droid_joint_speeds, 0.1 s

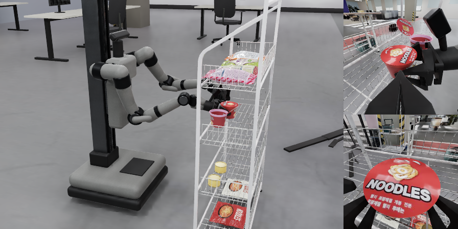R joints 0 -12 -18 -112 -14 44 -8, 669 9 -231, 91 32 -26, 33 -94 0, 79. L joints -19 31 -10 -101 29 19 -50, 639 73 -196, 45 -88 -17, -89 -45 -1, 0. Torso joints 257. Base. Camera 1009 -1840 427, -32 88 -34, 94 34 0

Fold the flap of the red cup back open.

[0.00, 0.01, 0.01, 0.01, -0.02, -0.01, 0.02, 0.15, 0.00, 0.00, 0.00, 0.00, -0.01, 0.02, 0.01, 1.00, 0.000, 0.000, 0.000, 0.00]
